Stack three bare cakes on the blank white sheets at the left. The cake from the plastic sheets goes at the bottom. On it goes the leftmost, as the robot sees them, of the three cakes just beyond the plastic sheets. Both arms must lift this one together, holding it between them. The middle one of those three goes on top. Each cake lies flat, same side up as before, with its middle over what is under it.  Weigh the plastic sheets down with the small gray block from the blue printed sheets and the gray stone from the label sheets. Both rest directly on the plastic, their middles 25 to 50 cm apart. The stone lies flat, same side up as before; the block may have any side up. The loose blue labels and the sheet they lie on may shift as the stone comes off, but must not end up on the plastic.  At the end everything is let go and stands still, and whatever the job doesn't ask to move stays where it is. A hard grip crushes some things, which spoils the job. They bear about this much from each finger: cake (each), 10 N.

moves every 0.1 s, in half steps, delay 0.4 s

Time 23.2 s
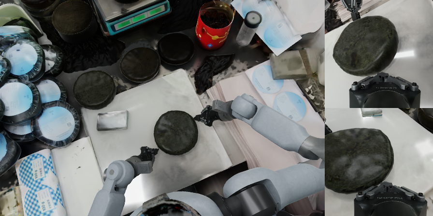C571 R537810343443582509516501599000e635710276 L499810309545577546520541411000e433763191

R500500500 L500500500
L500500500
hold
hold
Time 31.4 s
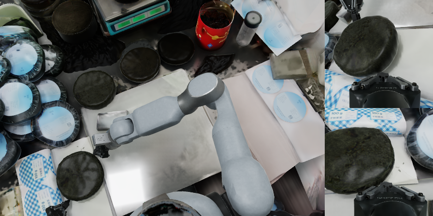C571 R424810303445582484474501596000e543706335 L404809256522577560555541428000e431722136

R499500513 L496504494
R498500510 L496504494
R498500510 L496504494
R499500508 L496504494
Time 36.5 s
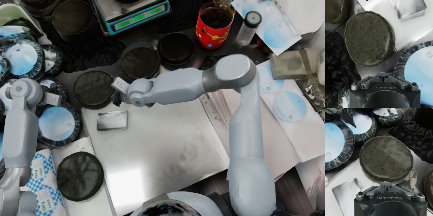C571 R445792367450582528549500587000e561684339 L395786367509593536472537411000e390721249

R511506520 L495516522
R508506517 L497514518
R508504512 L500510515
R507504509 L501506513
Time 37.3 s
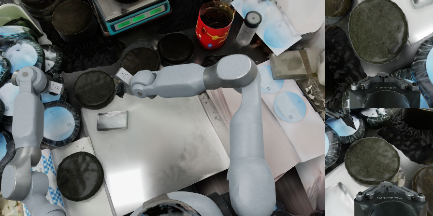C571 R448793376451582530552500586000e562684339 L393792379508593535470536412000e398718263

R502500505 L501502507
L500498504
L502496505
L503496503
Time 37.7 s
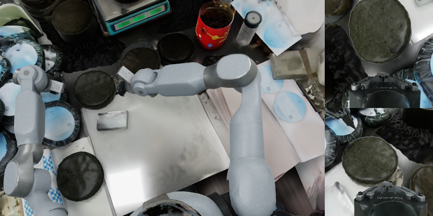C571 R450794378451582529552500585000e562684339 L393794381508593535471536412000e400717265

L503496503
L503496503
L503496503
L503498503
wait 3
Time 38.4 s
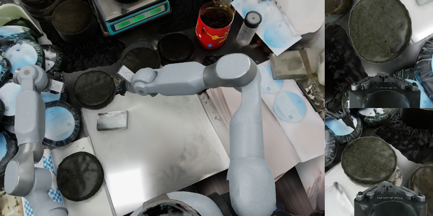C571 R450793378451582529552500586000e561683339 L393794381508593535470536412000e400717265

hold
R498506499 L498504499
R498510499 L500510500
R498514499 L503514499
R500512500 L503512497
R500512500 L502514496
R500514500 L501514498
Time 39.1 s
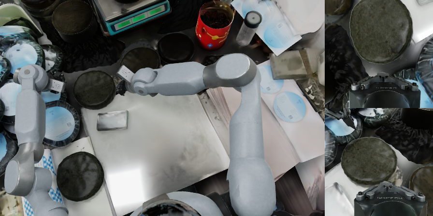C571 R449794379451582529552500586000e561683340 L393794382508593536470536412000e401717266

R501516498 L503516497
R501512498 L502514496
R501512498 L502514496
R498514499 L502514496
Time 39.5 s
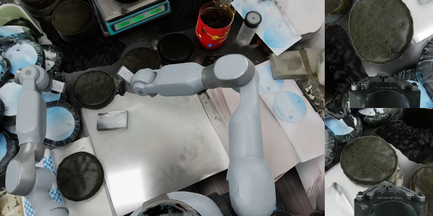C571 R449795379451582529552500586000e560684340 L393796382508593536470537412000e401717266

R499516497 L503516497
R501512498 L503514497
R500512500 L503514497
R500514500 L502514496
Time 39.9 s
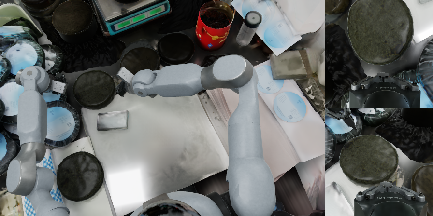C571 R449798379451582529552501586000e559685339 L394798382508593536470537412000e402718266

R501516498 L503516497
R501512498 L502514496
R500512500 L503514497
R498512499 L502516496
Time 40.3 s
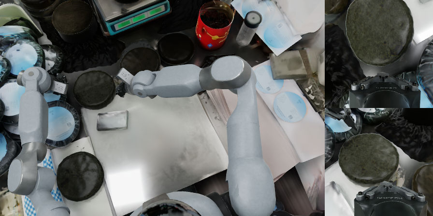C571 R448799379451582529552500586000e558686339 L394799382508593536470537412000e402718266

R501516498 L503518497
R501512498 L502514496
R501512498 L502512496
R498512499 L502514496
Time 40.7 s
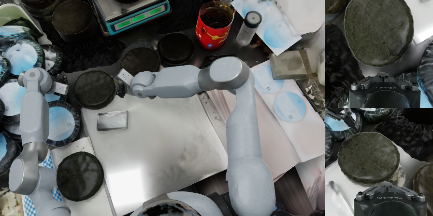C571 R448801379451582529552501586000e558688339 L394801382508593536470537412000e403719266

R498516499 L503518497
R500512500 L503514497
R503512499 L502512496e496496500
R501512498 L502514496e496496498
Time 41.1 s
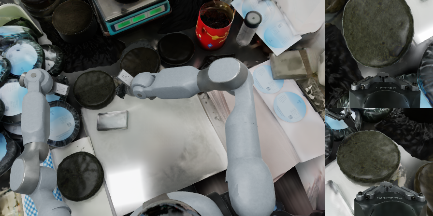C571 R448803379451582529552501586000e557689339 L394803382508593536470537412000e403719267

R501514498 L495512496
R498512499 L497508497
R498508499 L501508498
R496506498 L503506497
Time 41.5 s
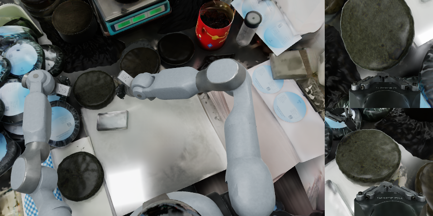C571 R448805379451582529552500585000e556690339 L396806382509593535470536412000e404719267

R496504498 L503506497
R496504498 L505504498
L505504498
R498502499 L506504496
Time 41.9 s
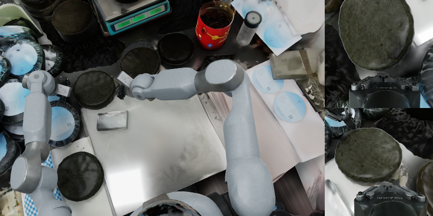C571 R447806379451582529552500586000e555691339 L395806382508593536470536412000e404719267

R496502498 L506504496
R496502498 L506504496
R496502498 L506504496
R496502498 L506504496
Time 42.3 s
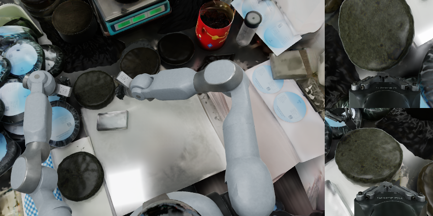C571 R446807379451582530552500586000e554691339 L396806382508593536470536412000e404719267

R500500500 L500500500
hold
hold
hold
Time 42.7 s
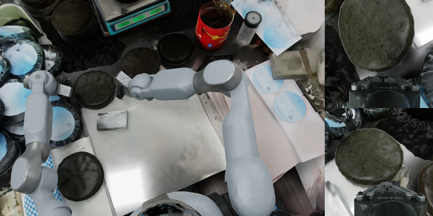C571 R446807379451582530552500586000e554691339 L396806382508593536470536412000e404719267

hold
R500500500 L503500499
R497500501 L504500500
R496502500 L506500501
